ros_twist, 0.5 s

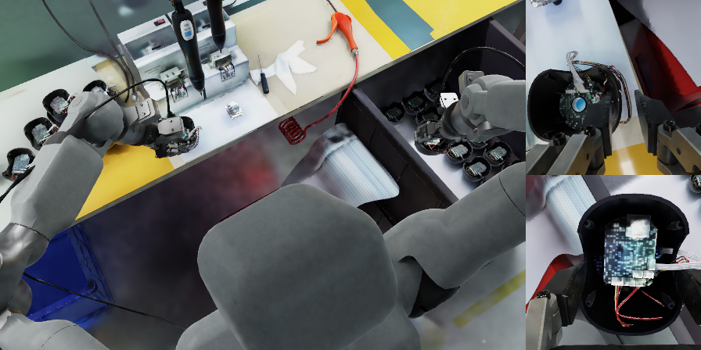R 252 -564 82, 23 -12 -96, -49 -87 -1, 68. L 561 -65 52, 5 -50 -86, -95 25 -20, 19. Camera -74 93 1089, 40 -24 -88, -51 -86 0

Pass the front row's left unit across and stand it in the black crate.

right_twist: {linear: {x: -0.043, y: -0.115, z: -0.021}, angular: {x: -0.01, y: 0.00, z: -0.28}}
right_gripper: {position: 0.052}
left_twist: {linear: {x: 0.016, y: 0.087, z: 0.073}, angular: {x: 0.07, y: -0.04, z: -0.12}}
left_gripper: {position: 0.020}
